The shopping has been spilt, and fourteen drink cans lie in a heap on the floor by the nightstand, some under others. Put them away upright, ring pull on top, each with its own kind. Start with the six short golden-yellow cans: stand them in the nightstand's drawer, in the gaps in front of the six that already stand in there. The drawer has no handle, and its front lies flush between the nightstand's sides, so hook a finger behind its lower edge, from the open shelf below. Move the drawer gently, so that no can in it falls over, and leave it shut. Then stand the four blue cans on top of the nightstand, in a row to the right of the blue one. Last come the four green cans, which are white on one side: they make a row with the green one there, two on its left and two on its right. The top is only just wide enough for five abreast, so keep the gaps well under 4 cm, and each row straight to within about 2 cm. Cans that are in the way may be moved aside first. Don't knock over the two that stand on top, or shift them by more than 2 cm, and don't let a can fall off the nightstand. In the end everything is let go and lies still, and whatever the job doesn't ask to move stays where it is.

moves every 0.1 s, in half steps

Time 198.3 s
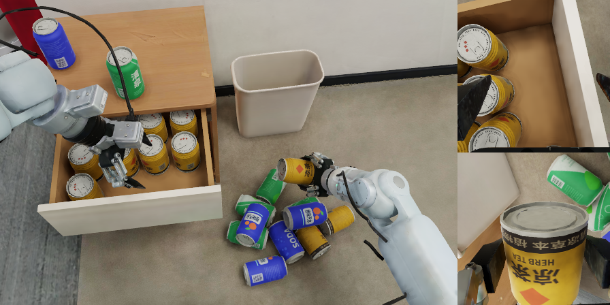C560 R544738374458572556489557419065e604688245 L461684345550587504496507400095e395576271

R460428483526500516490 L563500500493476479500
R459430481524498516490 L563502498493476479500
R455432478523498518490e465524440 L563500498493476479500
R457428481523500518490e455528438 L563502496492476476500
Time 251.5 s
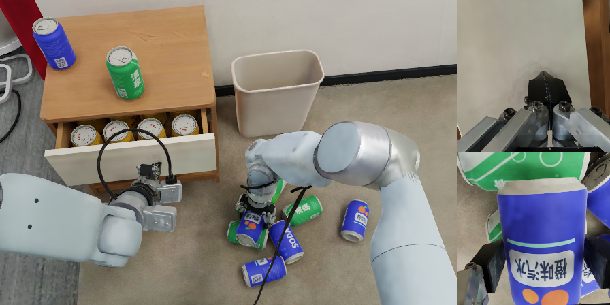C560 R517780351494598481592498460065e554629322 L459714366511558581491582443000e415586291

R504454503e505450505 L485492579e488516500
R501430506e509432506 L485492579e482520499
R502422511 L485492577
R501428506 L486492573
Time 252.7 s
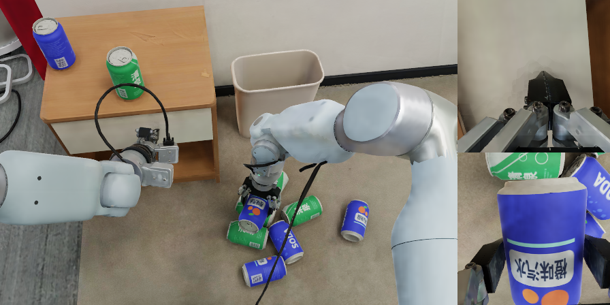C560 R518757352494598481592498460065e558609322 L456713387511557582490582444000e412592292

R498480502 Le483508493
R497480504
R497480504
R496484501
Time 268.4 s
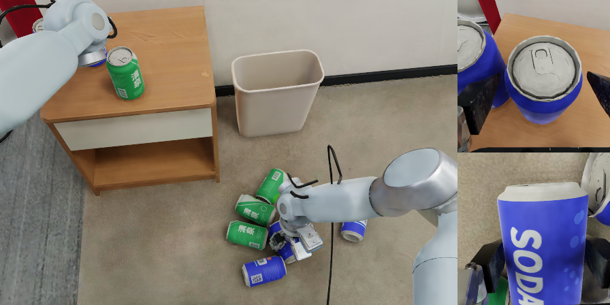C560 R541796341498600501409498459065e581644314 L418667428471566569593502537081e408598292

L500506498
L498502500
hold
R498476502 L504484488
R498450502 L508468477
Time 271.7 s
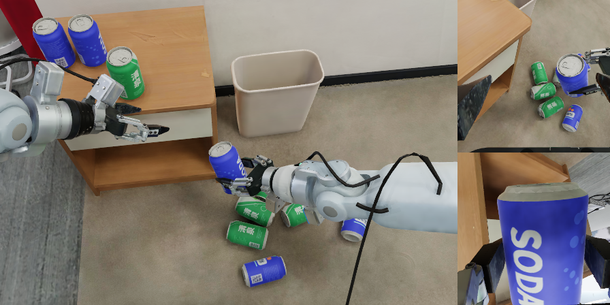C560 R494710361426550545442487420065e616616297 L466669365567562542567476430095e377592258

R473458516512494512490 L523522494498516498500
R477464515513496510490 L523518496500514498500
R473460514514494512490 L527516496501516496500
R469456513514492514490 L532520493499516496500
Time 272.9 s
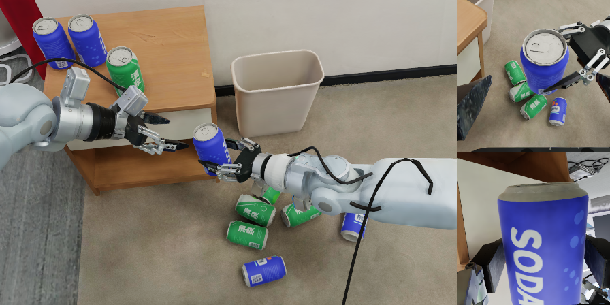C560 R485698365417531546449491414065e615619299 L477676361577558525548472417095e383596269

R487478506507496507490 L512504500502506500500
R489484504505498505490 L508502499
R495490505
R495490503
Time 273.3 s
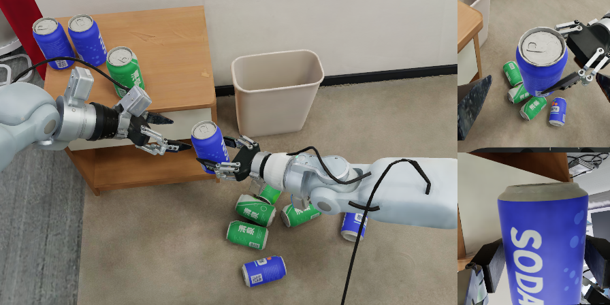C560 R484697366416529546450492414065e614619299 L478676361578558524547472416095e384596270

R496488501
R496488501
R496488501
R496492501
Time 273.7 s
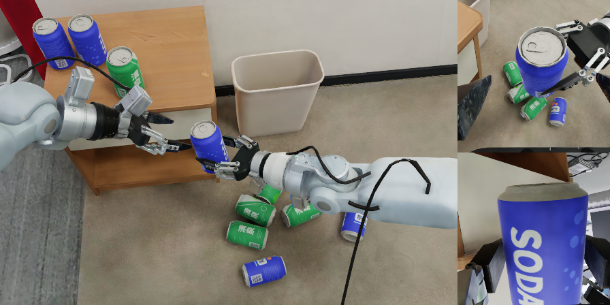C560 R484696366416528546451492413065e614619299 L478676361578558524546472416095e384596271

R498494502
R500496502
hold
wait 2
L519514505
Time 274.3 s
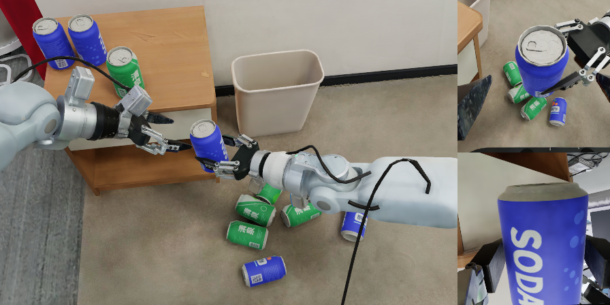C560 R484695366416528546451492413065e614619299 L478677361578558524546472416095e384596271

L541526511502500502500
L551532510
L547530510502500502500
L537528510502500502489
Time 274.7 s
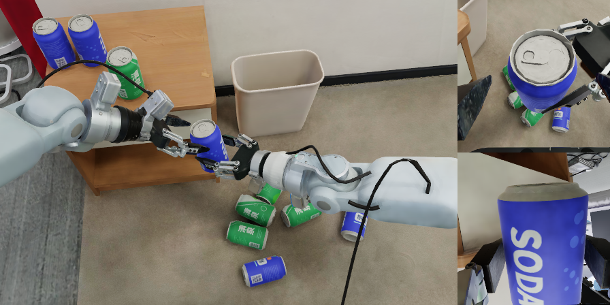C560 R484695366416528546451492413065e614619299 L487683363577560524547474415094e388598277

L531522511500500500489
L517512509500500498460
L507506505500500498460
L501502504500498500460
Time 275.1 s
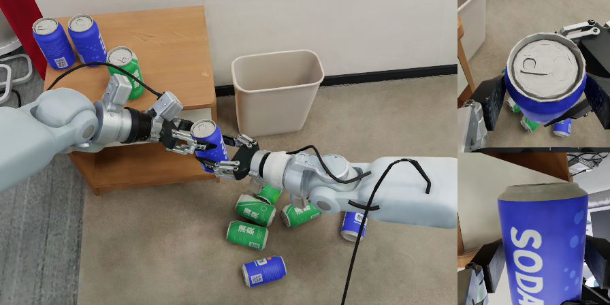C560 R484695366416528546451492413065e614619299 L490685365577559524546474415066e391600279

L502500500500500500460
L502500500500500500460
L502500500500500500460
R500498498500500500538
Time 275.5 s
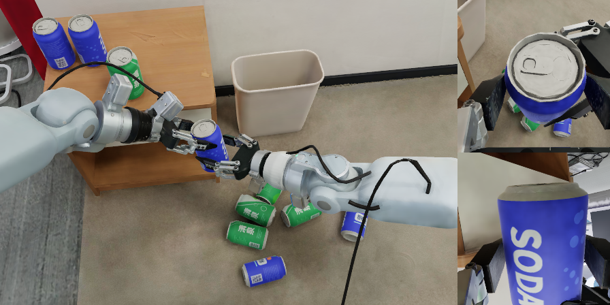C560 R484695366416528546451492413066e615619298 L490685365577559524546474415066e391600279

R503498496500500500538
R523500484498500500534 L497482504
R547508471498500498515 L492462509
R563514464496502497495 L487446520502492500490
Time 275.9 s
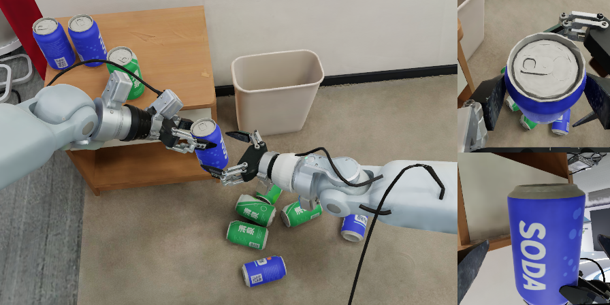C560 R489693364415527546451493413100e619618294 L490683365576560524547474416066e391598279

R565518462494502497493 L479444529502486502490
R565532472487508494494 L477446531502482502490
R563544484481514491500 L478450533504480503490
R560550490479518491500 L476450533504478503490
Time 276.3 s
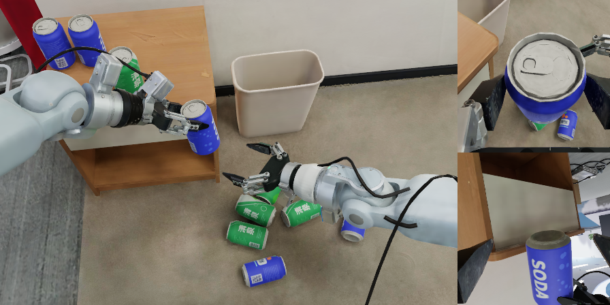C560 R501698360420534549444488418094e626617286 L485675371570562534559476423066e389594275

R560554492477518490500e522510467 L477450531501478504490
R560556494477518490500e519510469 L477450531501478504490
R560556496477520492500 L476448533504480503490
R560556492477520492500 L476450533504480503490
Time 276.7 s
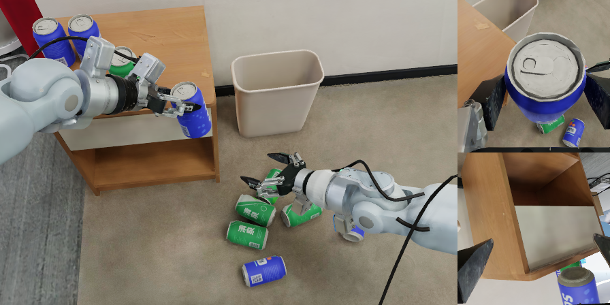C560 R513707360429545554433480428094e629618280 L480667378562564545571478433066e388590272

R560558492477518490500 L474450532503478505490
R560560490475518490500 L476450533503478505490
R562556492477518490500 L476448533503478505490
R565554497478520488500 L476450533503478505490e515458492
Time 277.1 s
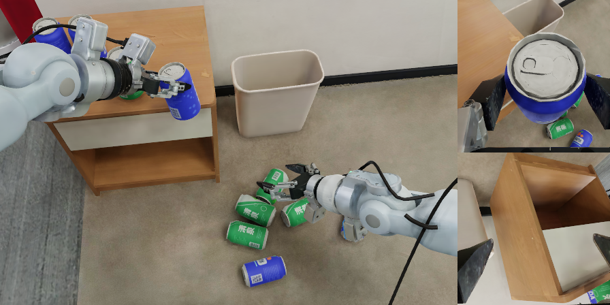C560 R524716360439557554424474441094e631618277 L475659384551566554582481446066e388586270

R565556497478520488500 L481448531503480505490e521454495
R563554496477518490500 L476450533503480505490
R566556495477520490500 L472452534503478505490
R567556497478520488500e503512492 L472452536503478505490
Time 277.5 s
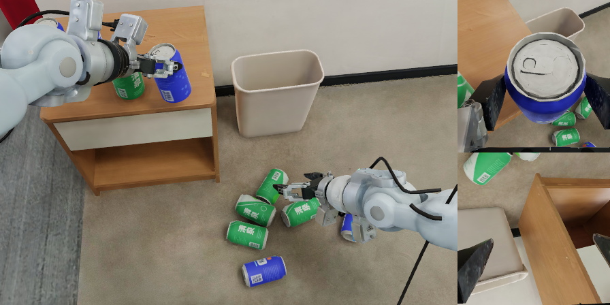C560 R535725360450569553415472456094e631618277 L470652390540568561590484459066e392579270

R566556493477518490500e503514494 L476448535503480505490e528460501
R566556495477520490500 L476448537503478505490e532456501
R566556495478520488500 L470448538505476507490
R562556494477518490500 L467452539505476507490
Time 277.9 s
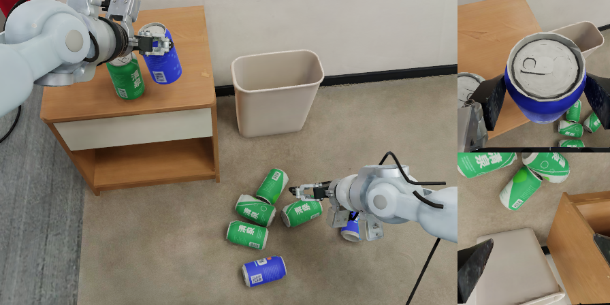C560 R547734360461579548408472472094e631619277 L466645396527569567596488474066e397572271

R564556492477518490500 L469454540503478505490
R566556493478520488500 L469454543503478505490
R564554492477518490500 L467456543503476505490
R564554492477518490500 L466462545505476507490
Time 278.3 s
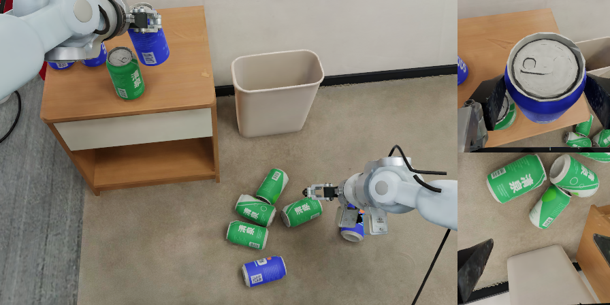C560 R558743360472587540404474488094e629620280 L460639404513570570599492490066e403569274

R568556493478520488500 L466464545505476507490
R564556490477518490500e489520516 L464470547503476505490
R566556491477518490500e487522516 L460476548503474505490
R568554493477520490500 L457482550503474505490e521524534
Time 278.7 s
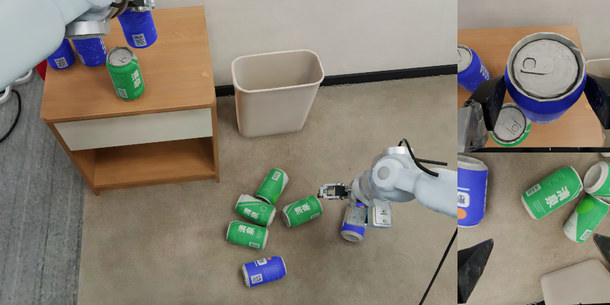C560 R570753359482594530402479505094e626623284 L453635412498569572600496507066e410569278

R564552492477518490500 L460486548503476505490e516536537
R566554493478518488500 L462490546504478503490
R568554491478520488500 L466490547503478505490
R565550488479518491500 L464488545503478505490
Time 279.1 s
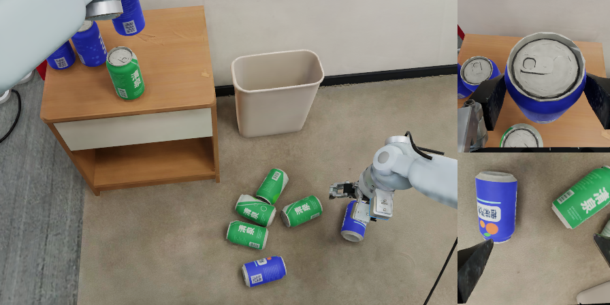C560 R580761360490598518403487520094e622626290 L447635421485569571598499522066e415575285

R561544488481514491500 L465488539503482505490e515546535
R551538488483512491500 L467490531502484502490e503552531
R530526489491506494500 L485496518501490496490
R526522488492506497500 L487492516502492500490
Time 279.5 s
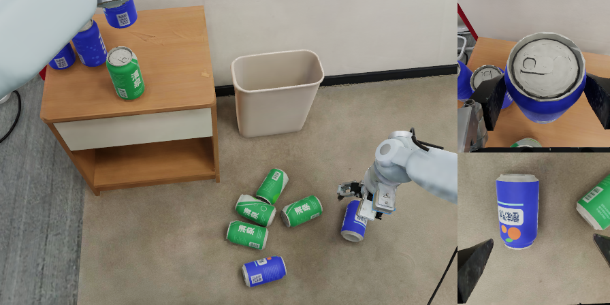C560 R587766360495599511404492528094e618628294 L442635426478568569595501530066e418582291

R527524486490506496500 L485490516504492503490
R529524486491506494500 L485492516502492502490e506528515
R525520486490504496500 L484492514502494502490e500532514
R523518485490504496500 L490494513502494498490
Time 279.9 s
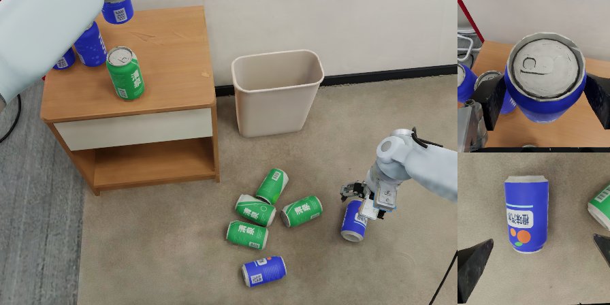C560 R590768360497600507405495531094e616630296 L440635428474568569594502534066e419586293

R522518487492504497500 L488494512
R521518485492504497500 L486492512502494500490
R521518485492504497500 L486492512502494502490
R514514486494502497500e490500511 L491492507
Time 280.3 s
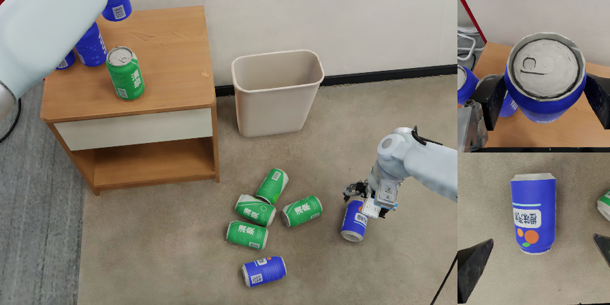C560 R593770359498600504406497534094e615631297 L439635430472567568593502537066e421587294

R510510486e493496507 L493494503e497510504
R508506489 L492494501e494510501
R505504493 L494494501
R503506492 L490492500
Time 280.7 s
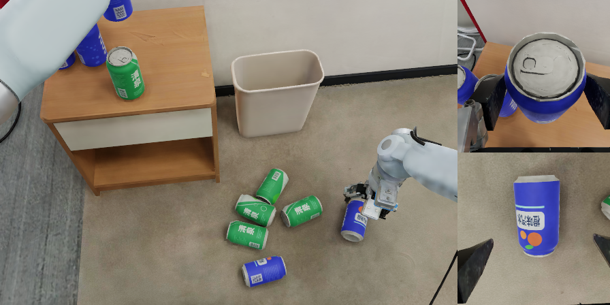C560 R593771359499600504406497534094e614631298 L439635430471567568593502537066e421588295

R506506491 L489492502
R503504492 L492492501
R503504494 L496494501
R503502494
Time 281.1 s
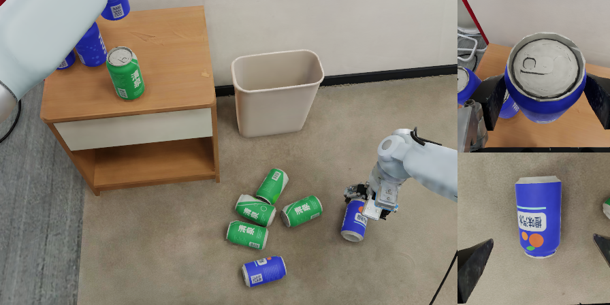C560 R594771358499600503406498534094e614631298 L438634431471567568593502537066e421588295

R503502496
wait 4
R500520498500500500494 L502530500
R498540498500502500494 L502558500
R500550498500502498495 L503582496
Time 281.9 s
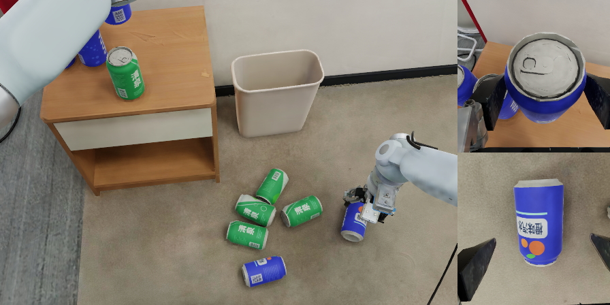C560 R593776358498600503406498535090e612634299 L438640431470566569593502538066e420591295

R502548500 L501582496
R504548501 L500578498
R504548501 L502578498
R506530501 L502552498
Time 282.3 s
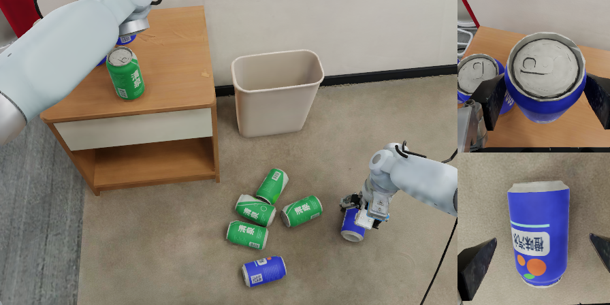C560 R593785357499600503406498535089e607640301 L438654431470567568593503538066e419596296

R506526503 L500544498
R503526505 L500540500
R500528502 L500548498e493532505
R502520502 L500536498e493528503
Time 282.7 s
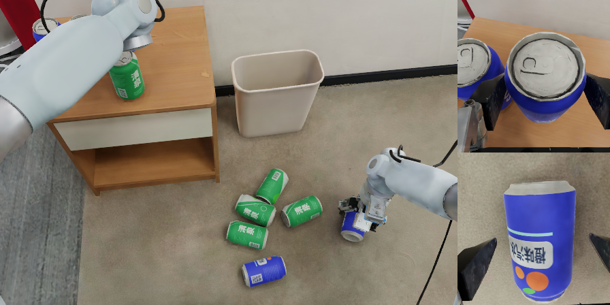C560 R593790357499600503406498535089e604644302 L438661431470567568593503537066e418600297

R504518503 L502528498
R502518502 L500524498
R500516502 L502524498
R502514502e482506509 L502522500
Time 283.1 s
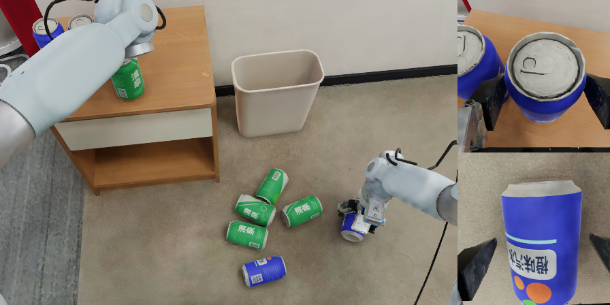C560 R593794357499600503406498535089e602646302 L438665431470567568593503538066e417603297

R502512502e482506509 L500520500
R503512505 L500518500
R503506509 L502514500
R499506504500502500460 L502510500500500500516
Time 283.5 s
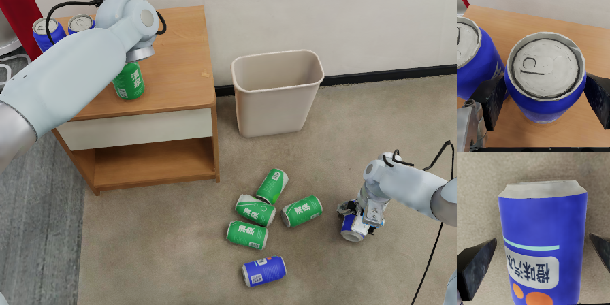C560 R594796357499600503406498535084e600647303 L438667431470567568593503538066e417604298

R500506502500502500460 L502504500500500500517
R500504502500500500460 L502504500500500498515
R500502502500500500460 L504506499498500498505e496512499
R500502502500500500460 L505508497
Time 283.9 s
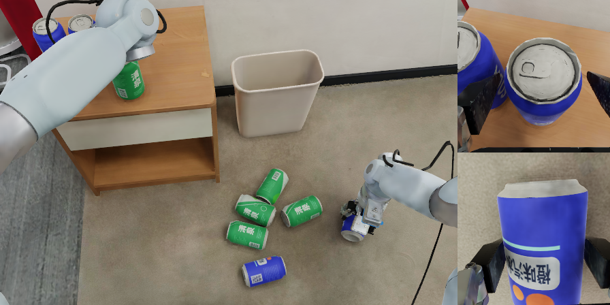C560 R594796357499600502407498535065e600648303 L438666431471567569593502538081e417604298

R500502502502500500460 L501510496
L498506498
L500504498
hold
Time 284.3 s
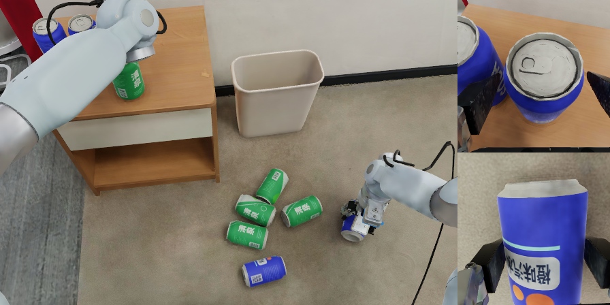C560 R594796357498600503407498536065e600648303 L438667431471567568593502538081e417605298

hold
hold
R500476502 L504482488
R500452502 L509466479
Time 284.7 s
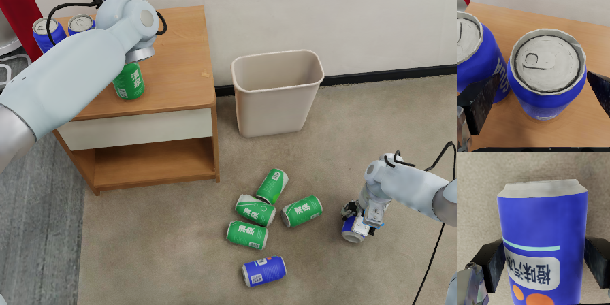C560 R594794356499600502407498536065e602646303 L438666429470567568592502538081e416604297

R497428508 L516450474
R494420513 L519446471
R486420510 L520446467
R484422510504496503490 L522446467
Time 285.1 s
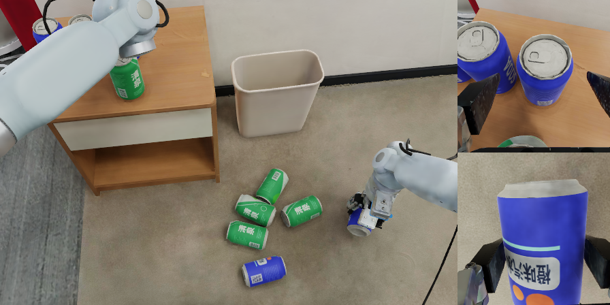C560 R594780356499600503406498535065e610635300 L441657423470568567592503538081e412599294

R472424512508492503490 L530456462501506496500
R466426513510490504490 L537466459499508494500
R451432512512484504490 L542482456498508489500
R445436513513482504490 L548490457496510487500
